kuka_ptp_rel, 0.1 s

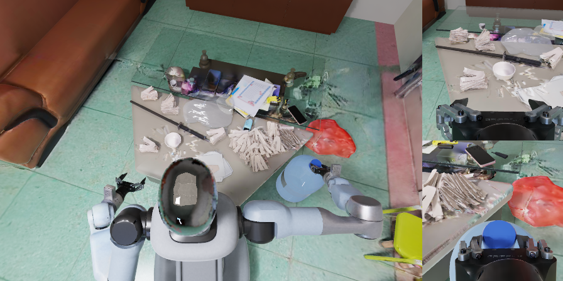R joints -26 0 -58 72 97 9 -14, 394 -694 119, 69 -8 -72, -10 -99 1, 61. L joints 112 -78 -72 -136 -19 33 39, 294 329 255, 78 -22 -58, -26 -97 2, 103. Camera -117 -46 1388, 48 -1 -88, -2 -100 1

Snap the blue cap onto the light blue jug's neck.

R: GRIP(58.6)
